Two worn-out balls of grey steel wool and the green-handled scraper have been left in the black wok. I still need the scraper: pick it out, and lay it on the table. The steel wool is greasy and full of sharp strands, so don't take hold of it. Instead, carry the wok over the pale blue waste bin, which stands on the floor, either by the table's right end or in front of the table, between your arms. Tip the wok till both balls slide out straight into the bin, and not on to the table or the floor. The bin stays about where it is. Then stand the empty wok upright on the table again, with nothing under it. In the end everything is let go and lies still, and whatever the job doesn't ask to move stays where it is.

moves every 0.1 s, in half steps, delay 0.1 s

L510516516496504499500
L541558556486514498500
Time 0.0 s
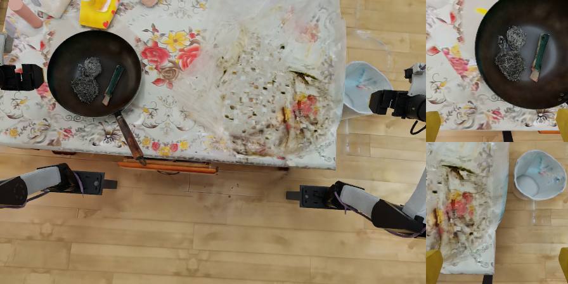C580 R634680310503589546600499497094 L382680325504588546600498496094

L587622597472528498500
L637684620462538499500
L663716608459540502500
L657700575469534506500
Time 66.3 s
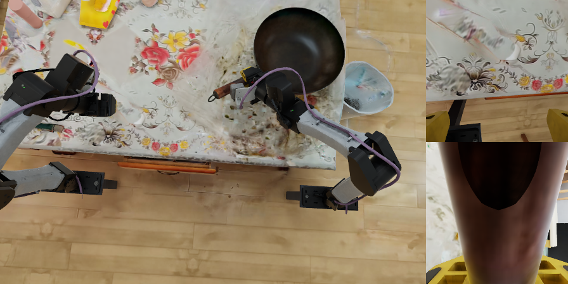C580 R535721342442547567493415553023 L427699308513597519599488494079

R510486503553502471490
R513502508544506474490
R514516512538508477490
R516528516529508480490
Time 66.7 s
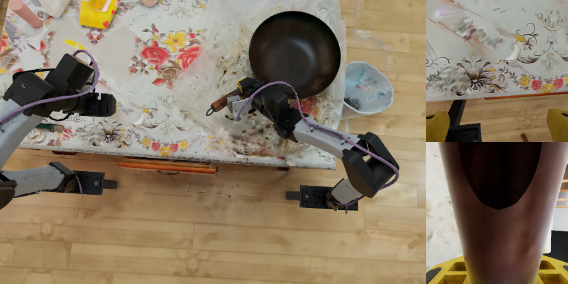C580 R533727337442546567488414549023 L427699308513597519599488494079

R520536517521508481490
R522534513515508482490
R523530511510508483490
R521530509508506485490
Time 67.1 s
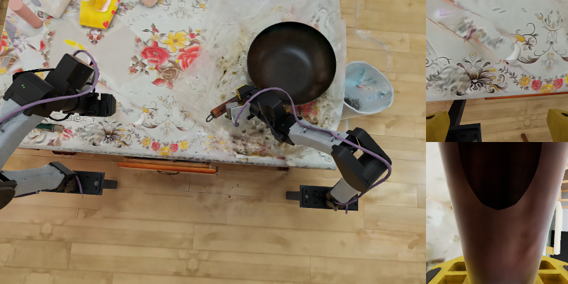C580 R534737335443551565486417553023 L427699308513597519599488494079

R522542501502504484490
R525562491495504481490
R529580482487502478490
R529582482485502476490
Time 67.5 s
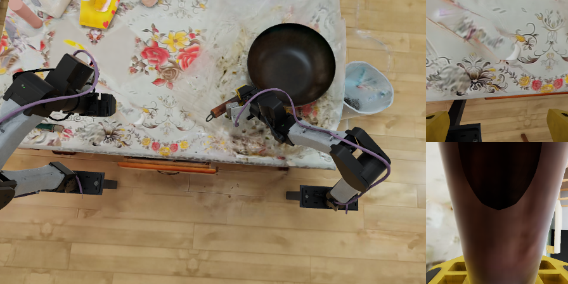C580 R534736335443549566488416553023 L427699308513597519599488494079

R514546490499498482490
R500512498510494487490
R500512498510496485490
R500514498510496485490
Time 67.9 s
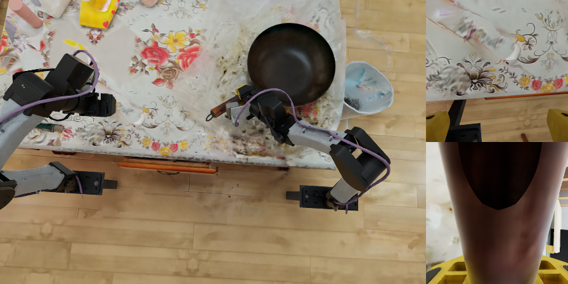C580 R534736335442549566488416553023 L427699308513597519599488494079

R502516498510496485490
R506516501510496485490
R508516503510498485490
R508516503510498485490
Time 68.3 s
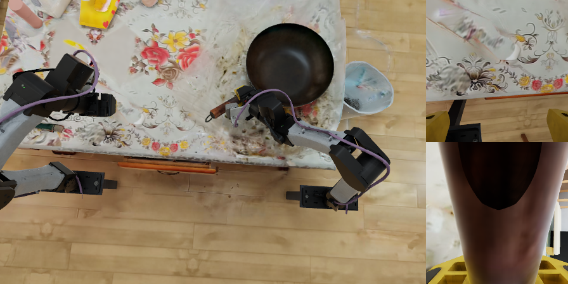C580 R533736334442549565488416552023 L427699308513597519599488494079

R508516503510498485490
R508516503510498485490
R508516503510498485490
R510516503510498485490
R510516503510498485490
R510514503508498485490
R510512503508500485490
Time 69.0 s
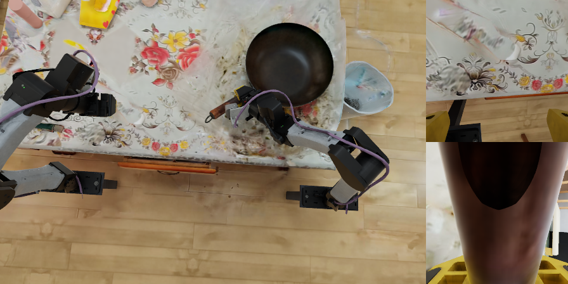C580 R533737334441548565488415551023 L427699308513597519599488494079

R510512503508500485490
R511526495498500488490
R512536490491502489490
R512544486487502490490
R513552482483502492490
R513554480481502493490
R513554480481502493490
R513554480481502491490
R513554480481502491490
R513556480481502491490
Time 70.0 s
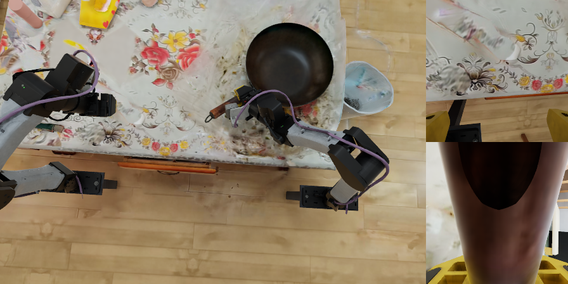C580 R533736334441547566489415551023 L427699308513597519599488494079

R513556480481502491490
R513556480481502491490
R513556480481502491490
R513556480481502491490
R513554480481502491490
R513552480481500491490
R513552480479500491490
R513552480479500491490
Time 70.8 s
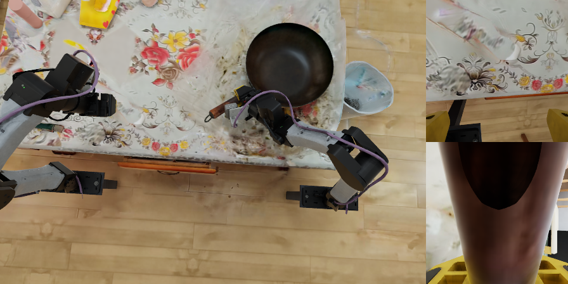C580 R532736335442547566489415551023 L427699308513597519599488494079

R510538485485500494490
R508526489488500496490
R508526489489500494490
R508528489489500494490
R508528489488500496490
R508528487488500496490
R508528487488500496490
R508528489488500496490
R508528489487500494490
R508528489487500494490
R508528489487500494490
R508528489487500494490
R508528489487500494490
R508528489489500494490
R508526489489500494490
R505520495497498492522
R500514500504496488522
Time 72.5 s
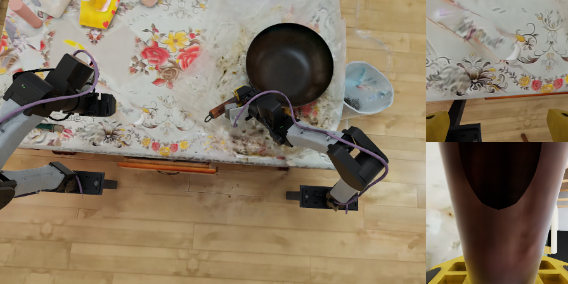C580 R532736335442547566489414551024 L427699308513597519599488494079

R500514500503496490520
R502518498499498492500
R507526497493500493500
R509530495491502493500
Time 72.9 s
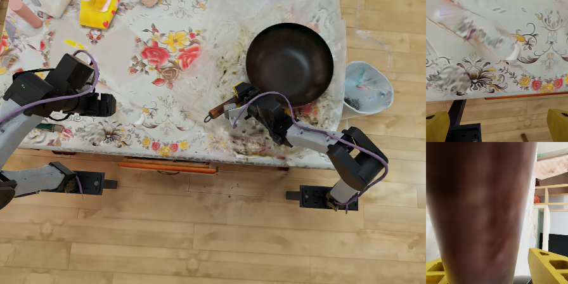C580 R531734335440543567487412545044 L427699308513597519599488494079

R509532495489502492500
R511532495489502492500
R509532495489502492500
R509532495489502492500
R509532493489502492500
R509532493489502492500
R511528495489502492500
R509522495489502492500
R511522495489502492500
R511522495489502492500
R511522493489502494500
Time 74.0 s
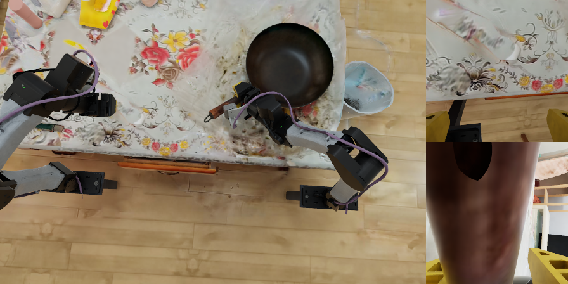C580 R531734335440544567486412545044 L427699308513597519599488494079

R511522493489502494500
R511522493489502494500
R511522495489504494500
R511522495489504494500
R511522495489502494500
R511522493489502494500
R511522493489502494500
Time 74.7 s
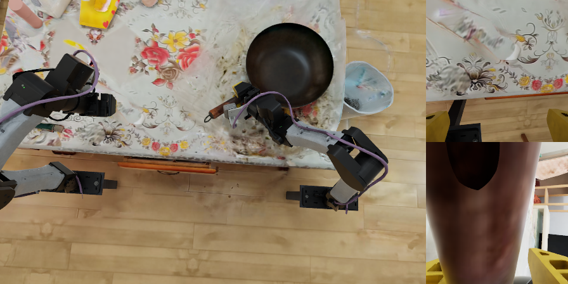C580 R531734335441544567486412545044 L427699308513597519599488494079

R511522495491504495500
R511520495491504495500
R511520495491502495500
R509520493491502495500
R509520493491502495500
R509520493491502495500
R509520493491502495500
R509520493491502495500
R509518495490502497500
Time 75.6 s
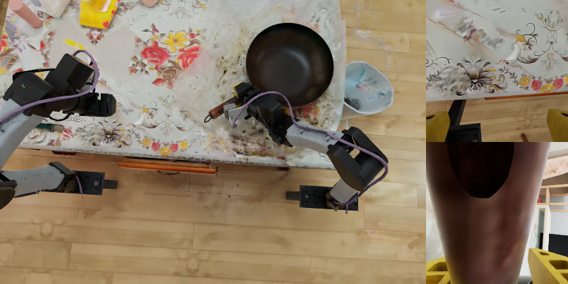C580 R531735335441546567485413546044 L427699308513597519599488494079

R507514497492502497500
R504508499
R504504501
hold
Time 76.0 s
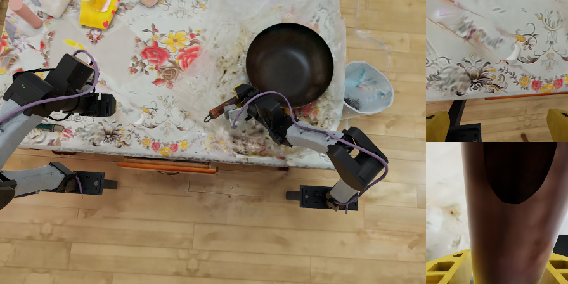C580 R532737334442548566483414548044 L427699308513597519599488494079

hold
hold
R504498503497502504540
R503498505495504505540
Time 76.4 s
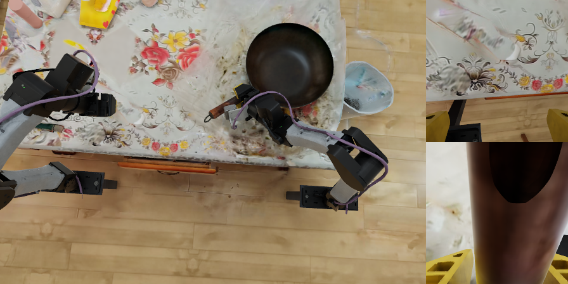C580 R532737334442549566483414549063 L427699308513597519599488494079

R516498490496504501531
R528500476494502499511
R538494461494502497506
R545496454494502497500
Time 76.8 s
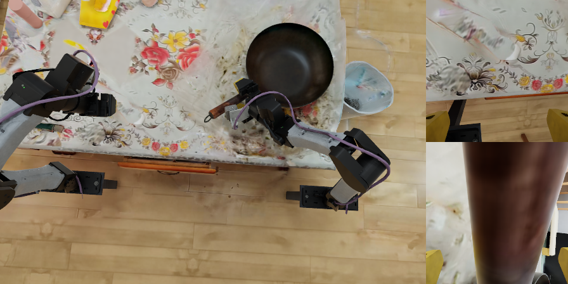C580 R534735332443549566484415550094 L427699308513597519599488494079

R547496452
R547498450
R546490448
R544482446
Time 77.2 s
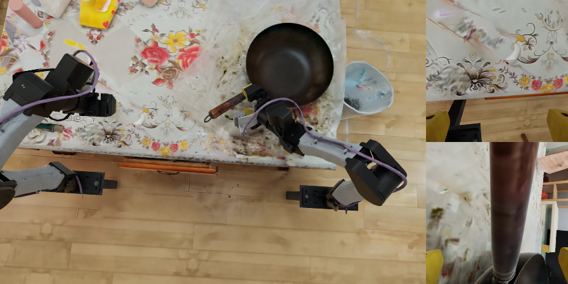C580 R541732325443549566485415551094 L427699308513597519599488494079

R542470447498498498500
R540466449
R529488464497498495500
R518512476495500493500
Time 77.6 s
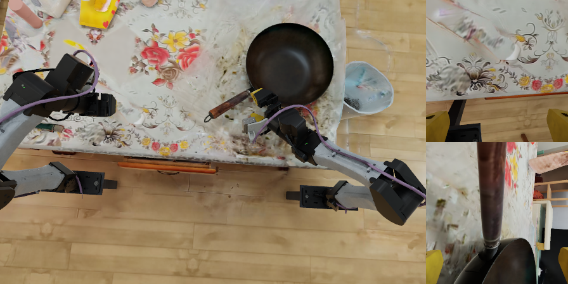C580 R546721319441545567487413548094 L427699308513597519599488494079

R512534484493500491500
R510540485491500489500
R510534489493500491500
R507530491495500493500
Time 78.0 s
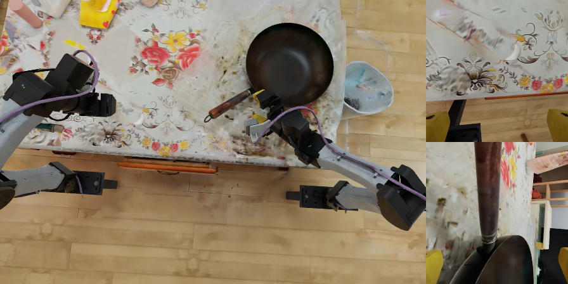C580 R546722318442547567486414549094 L427699308513597519599488494079

R507526491495500493500
R507526491497498495500
R505526491497498495500
R505526491497498495500
R505522493
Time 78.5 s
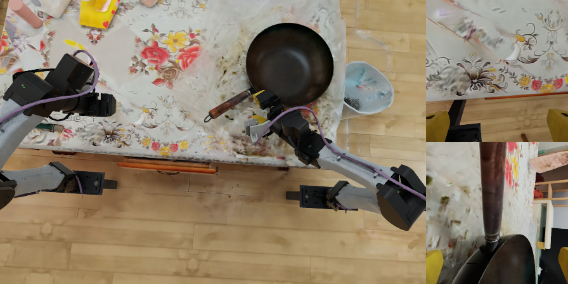C580 R547723318442548566486414549094 L427699308513597519599488494079

R505522493
R505522493
R505522493
R505522493
R505522493
R505518495
R502512498
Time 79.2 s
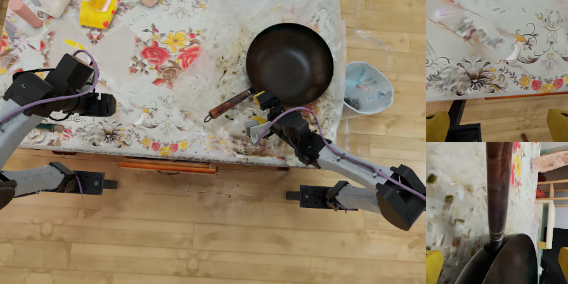C580 R548724317443549566484415550094 L427699308513597519599488494079

R500506500
R498506500
R498506500
R498506500
R498506500
R498506500
R498504500
hold
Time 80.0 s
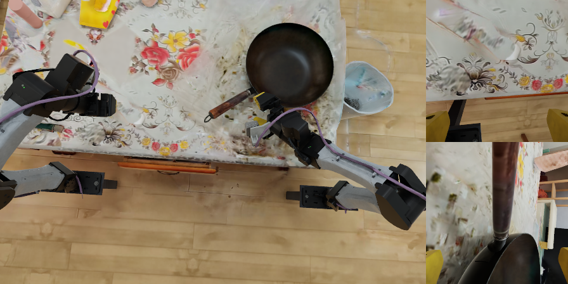C580 R548725317443550566484415551094 L427699308513597519599488494079

hold
hold
hold
hold
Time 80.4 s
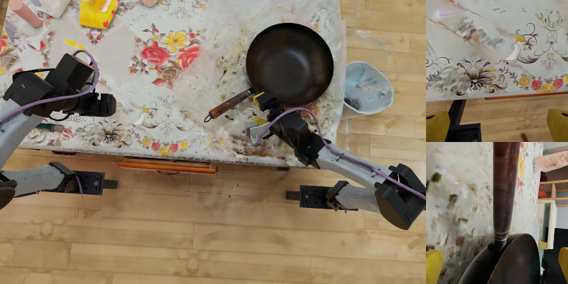C580 R547725317443550566484415550094 L427699308513597519599488494079

hold
hold
hold
hold
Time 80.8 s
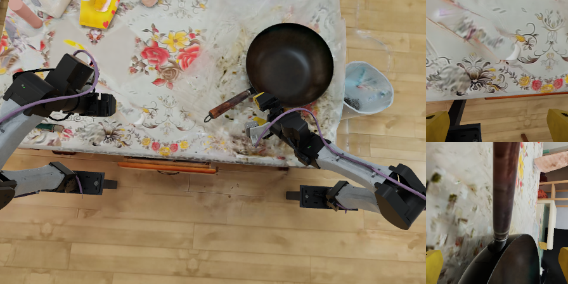C580 R547725317443549566484415550094 L427699308513597519599488494079

hold
hold
hold
hold
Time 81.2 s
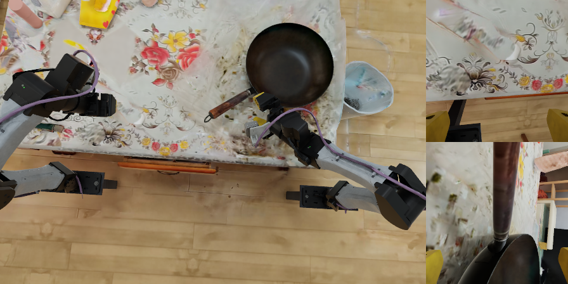C580 R547725317443549566484415550094 L427699308513597519599488494079

done
